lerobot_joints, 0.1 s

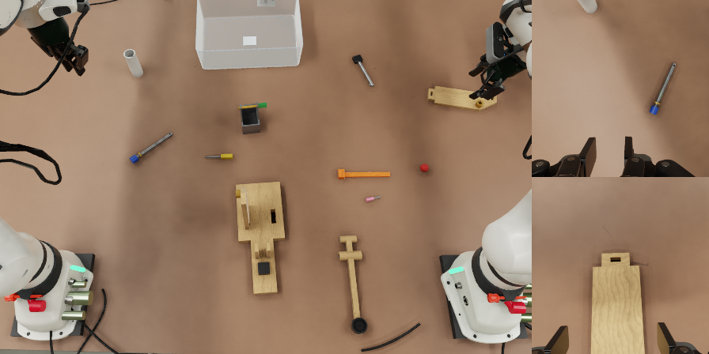R joints 9 27 -25 -118 50 130 -130, 561 -612 76, 8 41 -91, 98 -19 0, 82. L joints -41 -25 25 -136 12 114 5, 426 446 332, 0 -1 -100, -42 -91 0, 30. Camera -239 -15 1154, 42 1 -91, 0 -100 -1
{"right_j1.pos": 8.7, "right_j2.pos": 27.5, "right_j3.pos": -25.3, "right_j4.pos": -118.4, "right_j5.pos": 50.0, "right_j6.pos": 130.4, "right_j7.pos": -130.1, "right_grip.pos": 92, "left_j1.pos": -40.6, "left_j2.pos": -25.3, "left_j3.pos": 25.5, "left_j4.pos": -135.7, "left_j5.pos": 12.4, "left_j6.pos": 114.1, "left_j7.pos": 5.4, "left_grip.pos": 34}

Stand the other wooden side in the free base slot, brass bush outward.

{"right_j1.pos": 8.4, "right_j2.pos": 27.8, "right_j3.pos": -25.1, "right_j4.pos": -118.1, "right_j5.pos": 50.6, "right_j6.pos": 130.2, "right_j7.pos": -130.6, "right_grip.pos": 93, "left_j1.pos": -40.6, "left_j2.pos": -25.3, "left_j3.pos": 25.5, "left_j4.pos": -135.7, "left_j5.pos": 12.4, "left_j6.pos": 114.1, "left_j7.pos": 5.4, "left_grip.pos": 34}
